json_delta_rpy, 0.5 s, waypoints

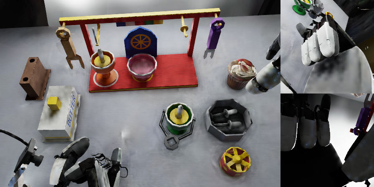R 493 -231 85, 47 52 -71, -80 59 -10, 79, tips 40 127 70, 43 21 78, 27 74 5, 40 74 -9, 51 73 -27. L 338 119 60, 74 -27 -62, -34 -94 1, 49, tips 34 -110 71, 35 -35 74, 12 -75 5, 24 -76 -10, 38 -78 -26. Camera 168 25 491, 56 3 -82, -2 -100 -5

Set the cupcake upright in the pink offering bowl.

{"right": {"position": {"x": 9.6, "y": 2.4, "z": -9.5}, "grip": 0.90}, "left": {"position": {"x": 0.2, "y": 0.0, "z": 0.1}, "grip": 0.48, "thumb": {"thumb_x": -0.1, "thumb_y": -0.5, "thumb_z": 0.1}, "index": {"index_x": 0.0, "index_y": 0.4, "index_z": 0.1}}}
